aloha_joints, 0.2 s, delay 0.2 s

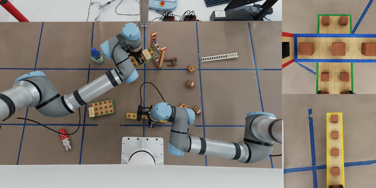R joints 14 -60 111 -88 101 -2, 246 -41 75, 2 16 -99, 99 -10 0, 14. L joints -44 -149 -72 -91 -119 182, 596 33 159, 3 -6 -100, 88 48 0, 46. Camera 143 -10 1103, 24 2 -97, 1 -100 -2
[-0.766, -2.607, -1.265, -1.588, -2.072, 3.174, 0.52, 0.240, -1.046, 1.935, -1.532, 1.756, -0.037, 0.15]

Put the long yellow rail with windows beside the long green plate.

[-0.741, -2.842, -0.896, -1.501, -2.045, 3.259, 0.06, 0.247, -1.037, 1.967, -1.571, 1.761, -0.041, 0.00]
